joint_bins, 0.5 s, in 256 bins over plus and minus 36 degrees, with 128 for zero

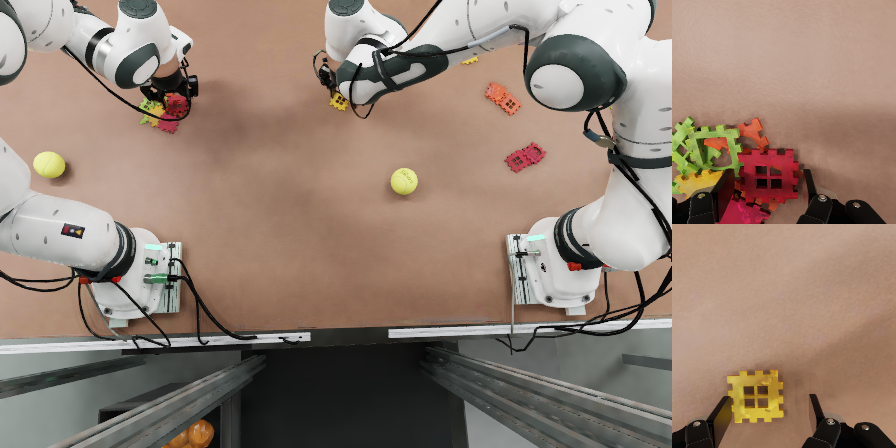R joints 41 41 11 -100 -10 139 90, 415 -16 23, -2 -1 -100, -53 -84 2, 68. L joints -14 17 1 -145 23 157 -44, 421 444 19, -3 15 -99, 18 -97 -16, 61. Camera -168 23 1052, 22 -1 -97, -3 -100 0

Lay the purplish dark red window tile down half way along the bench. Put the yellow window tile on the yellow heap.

128 128 127 128 129 128 128 197 123 128 132 128 125 128 130 174
